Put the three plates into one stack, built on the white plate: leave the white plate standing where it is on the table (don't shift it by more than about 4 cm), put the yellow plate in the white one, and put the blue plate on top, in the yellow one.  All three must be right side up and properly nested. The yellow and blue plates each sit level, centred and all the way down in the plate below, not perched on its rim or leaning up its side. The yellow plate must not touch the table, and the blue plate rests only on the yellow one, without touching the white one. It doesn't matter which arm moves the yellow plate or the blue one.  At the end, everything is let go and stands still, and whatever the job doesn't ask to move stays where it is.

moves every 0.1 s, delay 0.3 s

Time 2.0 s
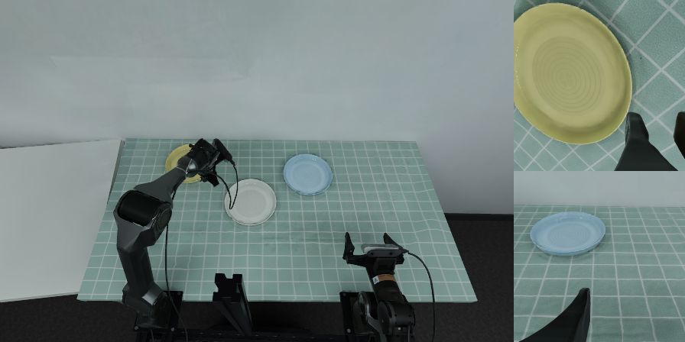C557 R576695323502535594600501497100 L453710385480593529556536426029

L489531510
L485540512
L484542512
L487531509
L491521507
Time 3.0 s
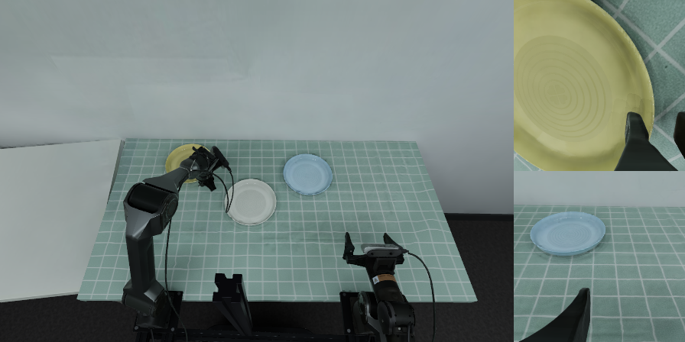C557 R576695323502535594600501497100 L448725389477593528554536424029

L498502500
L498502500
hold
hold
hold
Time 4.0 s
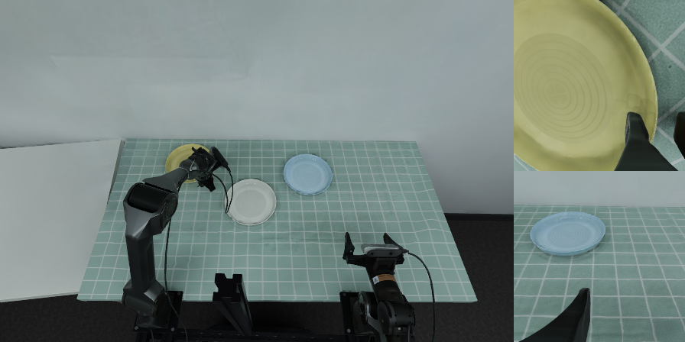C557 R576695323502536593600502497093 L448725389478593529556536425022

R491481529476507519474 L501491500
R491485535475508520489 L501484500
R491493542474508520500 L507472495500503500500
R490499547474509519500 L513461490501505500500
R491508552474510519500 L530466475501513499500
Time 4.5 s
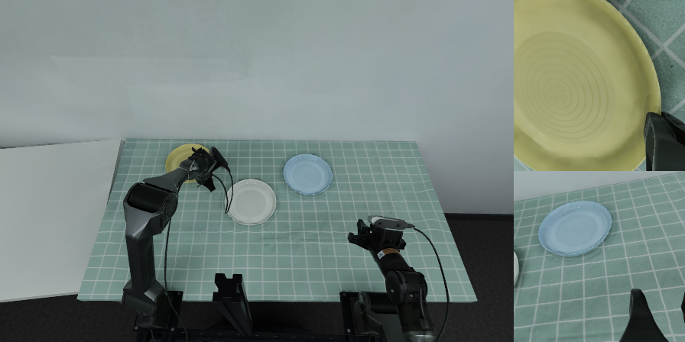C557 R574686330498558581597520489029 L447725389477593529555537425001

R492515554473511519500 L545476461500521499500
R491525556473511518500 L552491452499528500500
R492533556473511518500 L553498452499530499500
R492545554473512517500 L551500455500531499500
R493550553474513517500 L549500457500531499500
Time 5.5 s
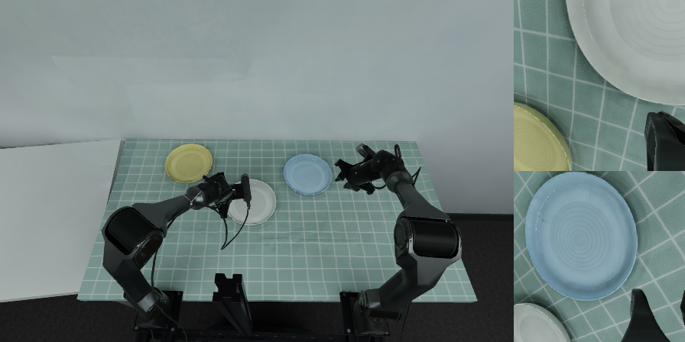C557 R568705373474592530572539442028 L474715361496593536504537407000

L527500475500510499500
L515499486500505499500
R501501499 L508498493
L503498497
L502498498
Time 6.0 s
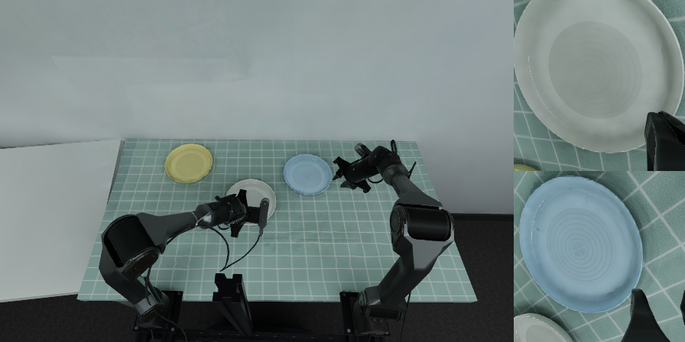C557 R568708376472592526568538438028 L488715347506593536480536409000

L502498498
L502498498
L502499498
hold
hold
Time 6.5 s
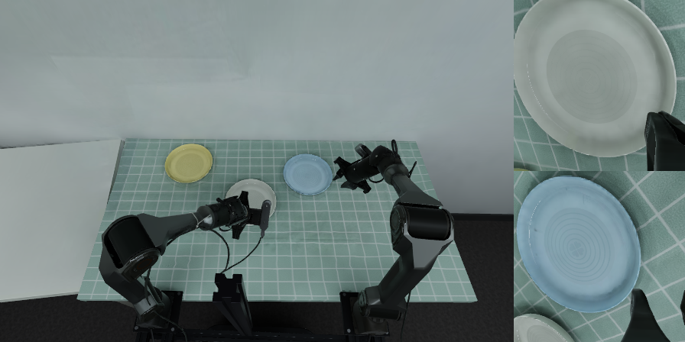C557 R568709375471593525567538437028 L489715346507593536479536409000

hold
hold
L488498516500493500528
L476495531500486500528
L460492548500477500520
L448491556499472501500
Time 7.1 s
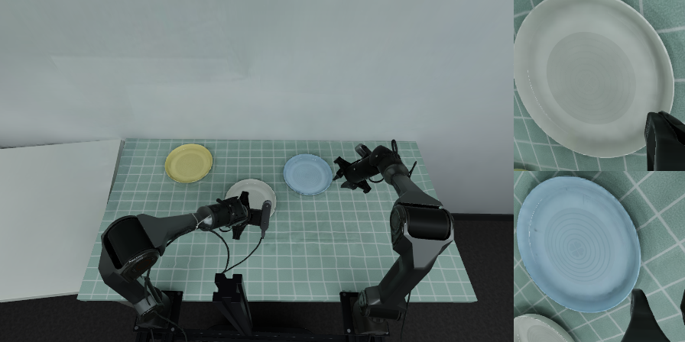C557 R568709375471593525567538437028 L489715346507593536479536409004

L438493555499470501500
L433493551498469500500
L429493545498470500500
L427493541498470500500
L439495529498476500500
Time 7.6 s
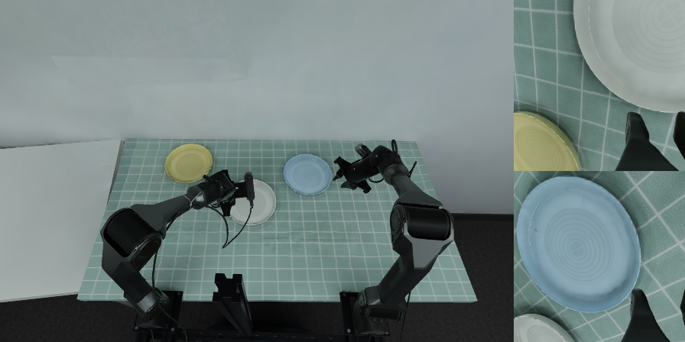C557 R568709375471593525567538437028 L473711366496592538509538408028

L451497520498481500500
L472500510498489500500
L487501504498494499500
L496502501499497499500
L498502501
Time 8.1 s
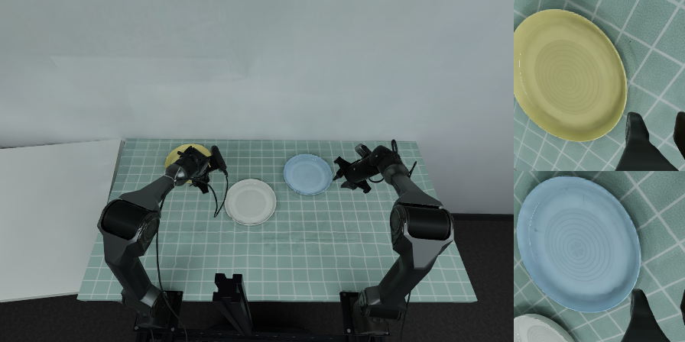C557 R568709375471593525567538437028 L448708381484593534539538416028

L499502501
L499502501
L499502501
L498501500
hold
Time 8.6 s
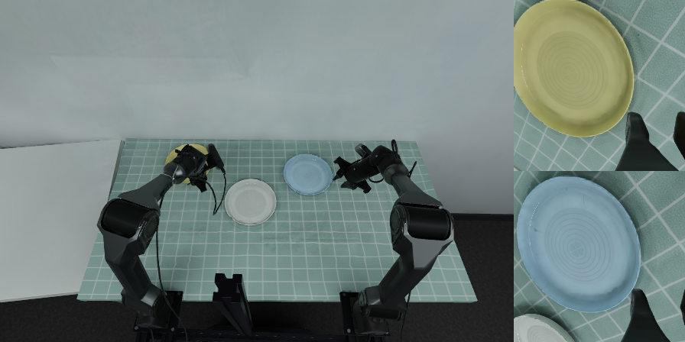C557 R568709375471593525567538437028 L447708381483593533541537417028

hold
hold
hold
hold
L497517507
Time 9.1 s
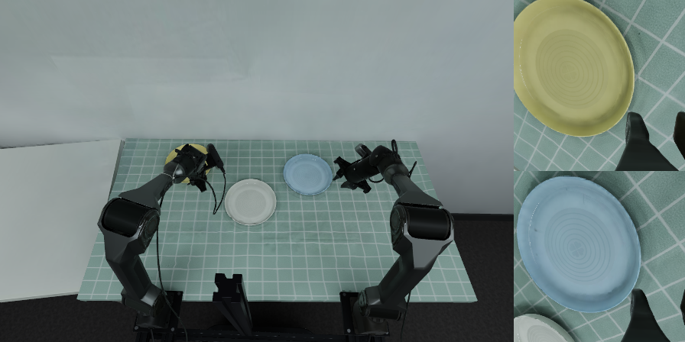C557 R568709375471593525567538437028 L447708381483593533542537417028

L493535513
L491544517
L491544517
L493533513
L495522510
L498511506
L499505503
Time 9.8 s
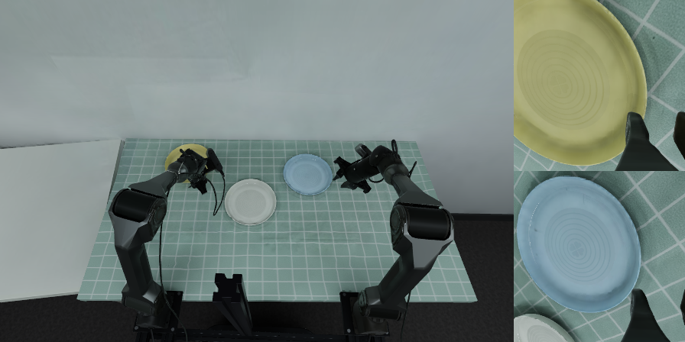C557 R568709375471593525567538437028 L445722386484594531544535417028

L499502502
hold
hold
hold
hold
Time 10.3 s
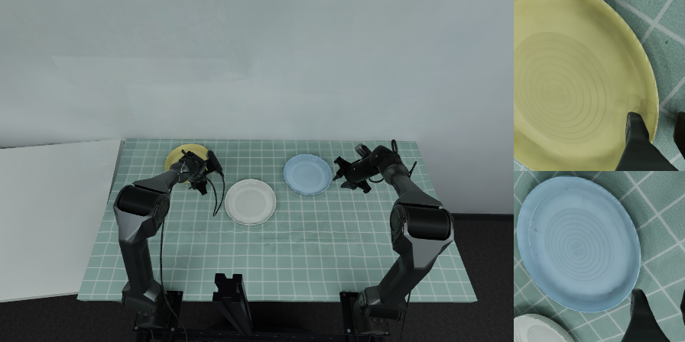C557 R568709375471593525567538437028 L444726387484594531544535418028

hold
hold
hold
hold
L500500500500500501472
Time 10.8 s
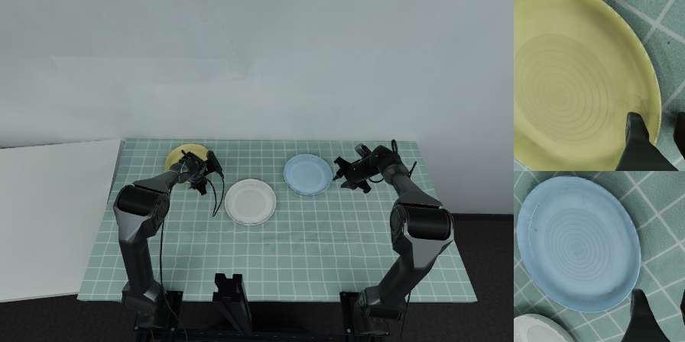C557 R568709375471593525567538437028 L444726388484593532543536417028

L500500500500500501472
L501500500500500501485
hold
hold
hold
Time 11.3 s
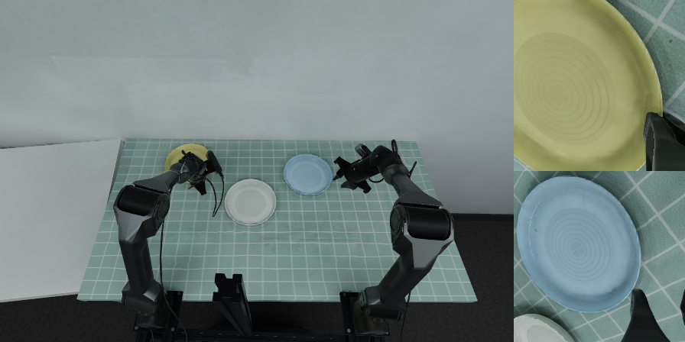C557 R568709375471593525567538437028 L443726388483593533543537417001

L500492499
L500485499
L505473495500502500500
L512462492500504499500
L531464479501512499500
L546472467502519498500
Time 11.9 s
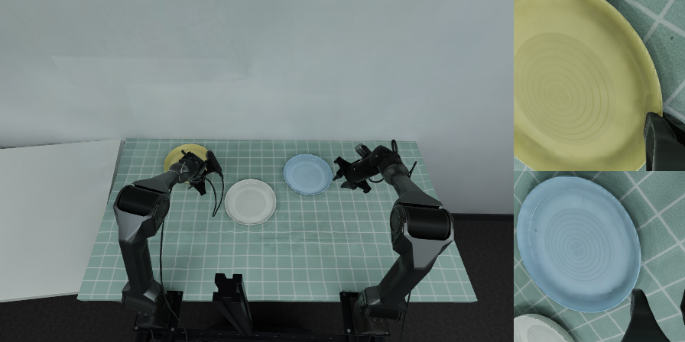C557 R568709375471593525567538437028 L443725387482593532543537417001

L555485458501526499500
L556493455501528499500
L555496457501530498500
L554496459502530497500
L555496458502530497500
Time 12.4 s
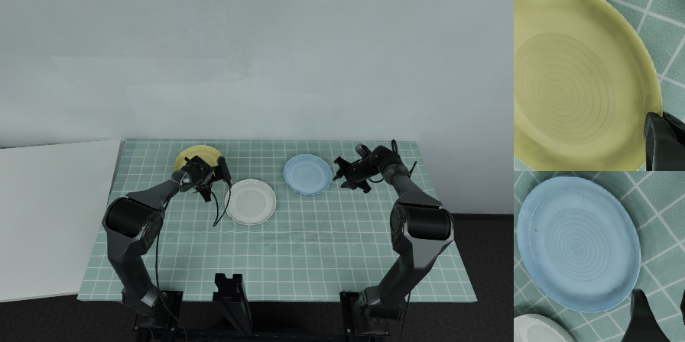C557 R568709375471593525567538437028 L453716377486593533528536411001

L557496457502530497500
L553496460501525497500
L548496463501520497500
L536496472501513497500
L528496479501509497500
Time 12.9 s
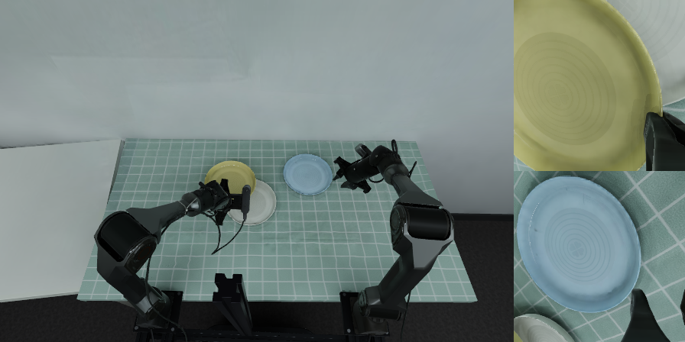C557 R568709375471593525567538437028 L475716356502594535485535408001

L517495490501504497500
L510495496501501497500
L505495500
L504495500
L504494501
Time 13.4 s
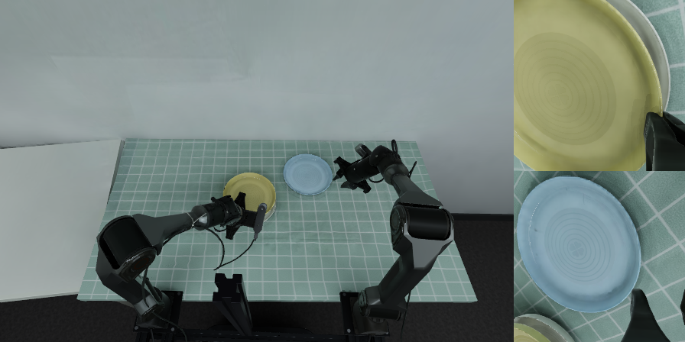C557 R568709375471593525567538437028 L486717346509594533471534411001

L504494501
L504495501
L504496500
L503498500
L502499500
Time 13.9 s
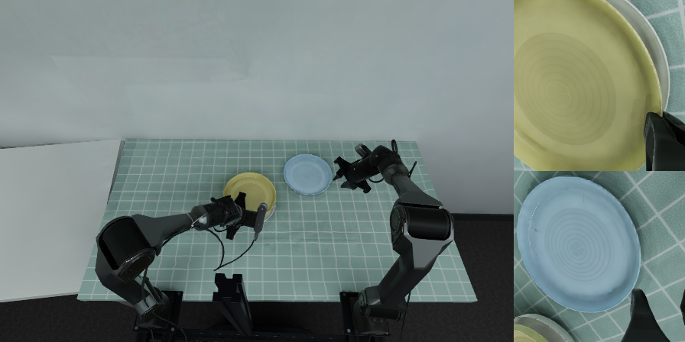C557 R568709375471593525567538437028 L486716346509594534471535411001

hold
hold
hold
hold
R494517504 L499507498
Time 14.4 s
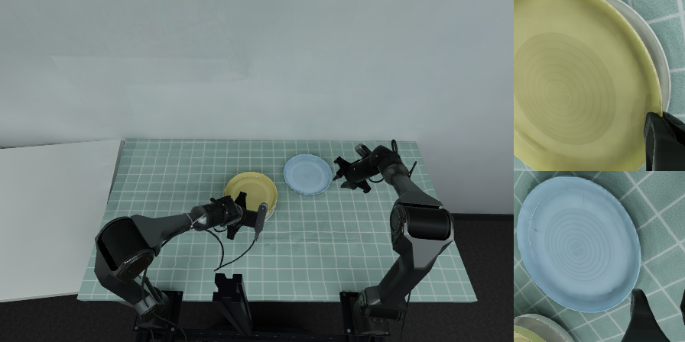C557 R568709375471593525567538437028 L487716346511593534471536411001

R488534508501499500500 L499514495
R484544510 L498518495
R483545511 L497519496
R487534508 L497518498
R491523506 L497517498
R494513503 L497514499
R497507501 L497512499
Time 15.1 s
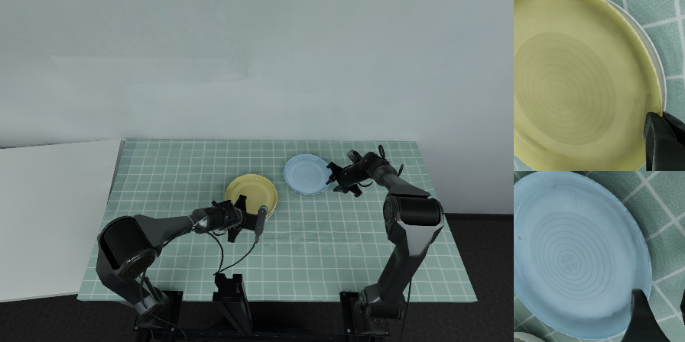C557 R564721378470592524567538436028 L487719345512593535473537411001

R498504499 L497509498
R498503499 L496508498
R498503499 L496507498
R498503498 L496507498
R498502498 L496506498
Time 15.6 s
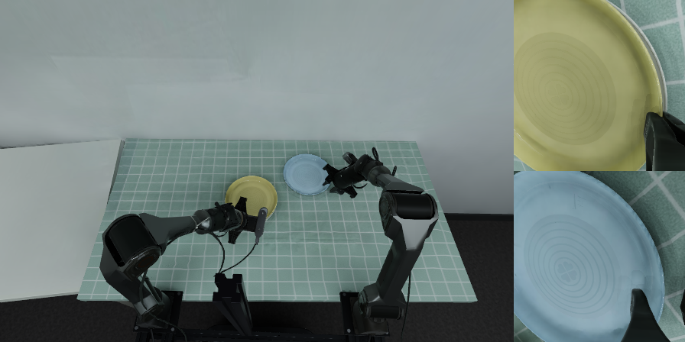C557 R563725380470592524567538436028 L487722345512593535473537411001

R499501499 L496506498
L497505499
L498503499
L499502500
hold
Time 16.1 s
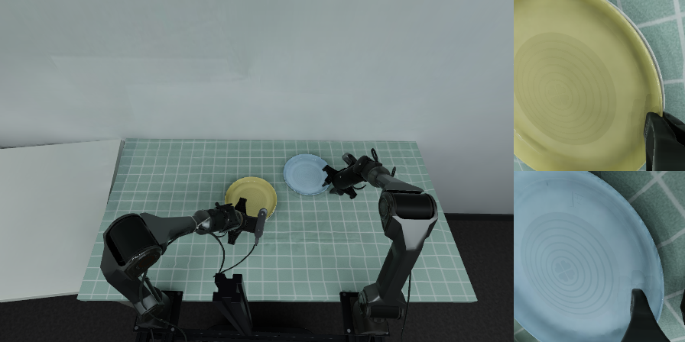C557 R562726379471592525568538437028 L487723344512593535472537411001

hold
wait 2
R500500500500500500472 L500500500500501500528
R500500500500500500472 L500500500500501500528
R500500500500500500486 L499500500500501500519
hold
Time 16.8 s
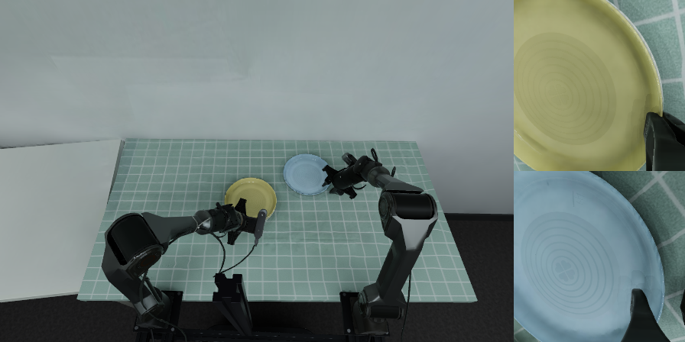C557 R562726379471592525568538437021 L486724344511593534472536411005

hold
hold
hold
L499492497
L498485495
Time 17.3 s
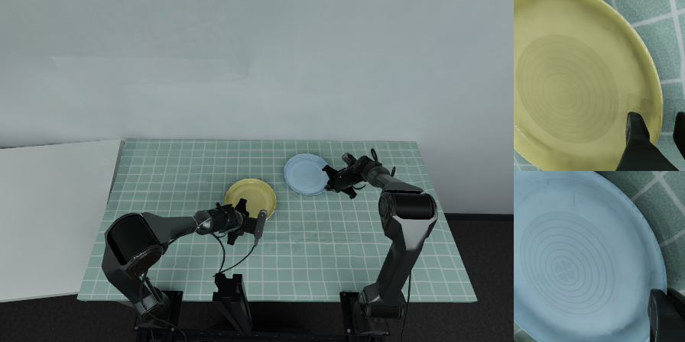C557 R562726379471592525568538437002 L486724344511593534470536412028

L493472492499497499500
L488464490499494499500
R500492500 L476461492498485495500
R500485500 L467461496498478492500
R495471498500498500498 L461470499498473490500
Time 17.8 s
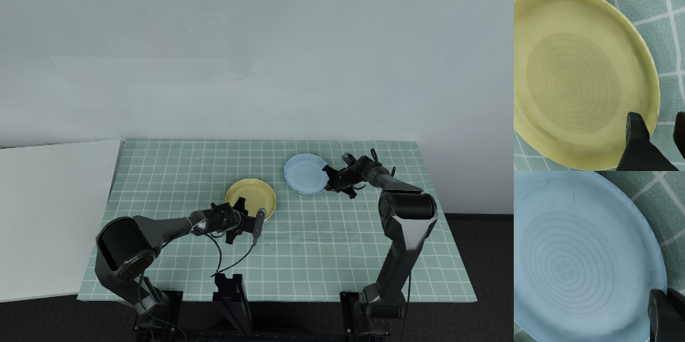C557 R562726379471592525568538437002 L485718343512593535471537412028

R489458497501496500498 L457479499497470490500
R468460490501489500498 L457487498497470489500
R448470481501483500498 L459490497497470489500
R434483475500476500498 L468494497498475490500
R429491472500473500498 L476496497498480492500
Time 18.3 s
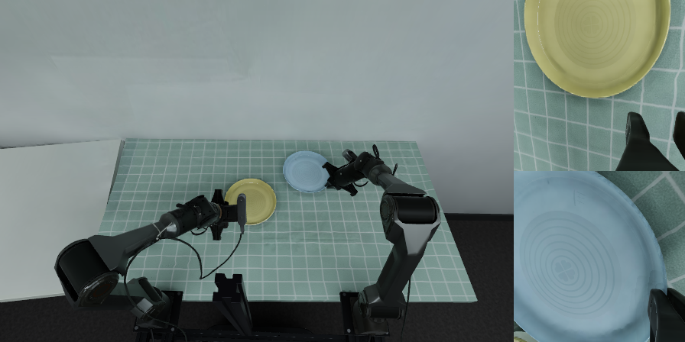C557 R560719379470592524569538439002 L472705343512592538502538407028

R429494472500472500498 L487499498498487495500
R430495473501472500498 L494499498499493497500
R437497476501476500498 L498499498499496499500
R445499479501481499498
R459499485500487499498
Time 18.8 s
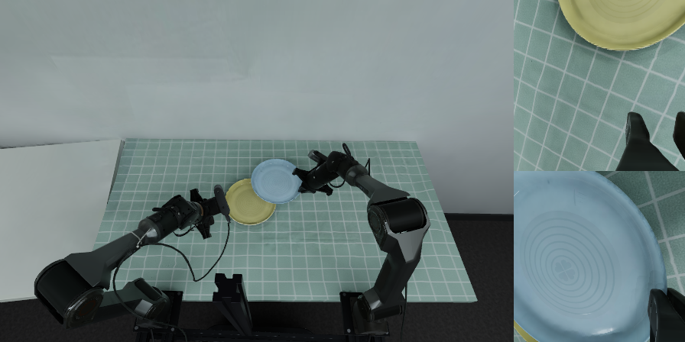C557 R533714369464592513585539465002 L462703343510591539530535411028

R471498490500492499498
R485498495500496499498
R494498498
R499498500
R501497501
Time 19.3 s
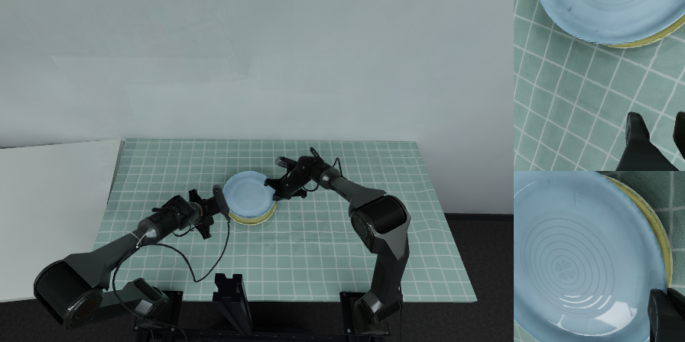C557 R513715362461592505591539486002 L461703343510592539533534412028

R501497502
R501497501
R500498501
hold
hold
hold
